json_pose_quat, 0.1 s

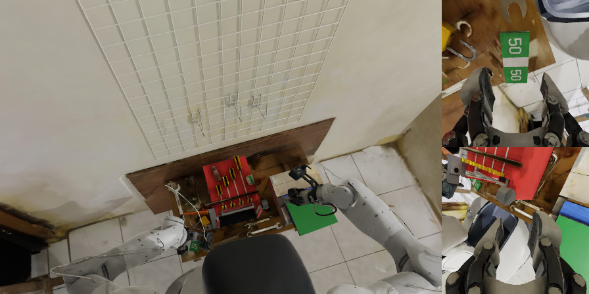R 392 -204 237, 14 69 -71, 52 -66 -54, 33. L 246 192 61, -3 -14 -99, -98 18 0, 66. Camera 54 43 1481, 41 1 -91, 0 -100 -1
{"right": {"position": [0.392, -0.204, 0.237], "rotation": [0.341, -0.897, -0.228, -0.164], "gripper": 0.033}, "left": {"position": [0.246, 0.192, 0.061], "rotation": [0.057, 0.639, -0.765, 0.046], "gripper": 0.066}}

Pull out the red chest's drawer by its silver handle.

{"right": {"position": [0.373, -0.189, 0.231], "rotation": [0.381, -0.895, -0.154, -0.171], "gripper": 0.032}, "left": {"rotation": [0.057, 0.640, -0.765, 0.046]}}
